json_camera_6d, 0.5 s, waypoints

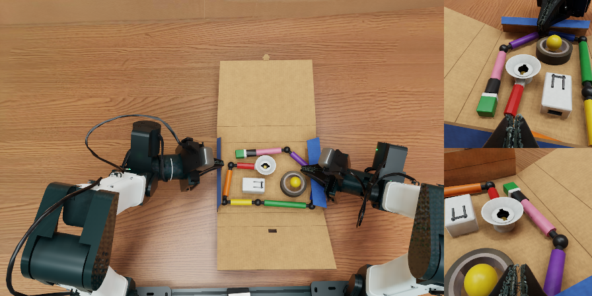R 198 52 884, -84 -21 49, 39 -87 30, 0. L -8 37 861, 92 -4 39, 17 93 -31, 0. Camera 895, -1 -36 -93
{"right": {"position": [0.198, 0.052, 0.884], "rotation": [-0.366, -0.448, -0.816, 0.395, -0.868, 0.300], "gripper": 0.000}, "left": {"position": [-0.008, 0.037, 0.861], "rotation": [0.350, -0.355, -0.867, 0.173, 0.934, -0.313], "gripper": 0.000}}

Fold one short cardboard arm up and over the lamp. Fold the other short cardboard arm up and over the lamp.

{"right": {"position": [0.207, 0.057, 0.905], "rotation": [-0.440, -0.476, -0.762, 0.424, -0.858, 0.291], "gripper": 0.000}, "left": {"position": [0.018, 0.026, 0.875], "rotation": [0.386, -0.354, -0.852, 0.197, 0.934, -0.298], "gripper": 0.000}}
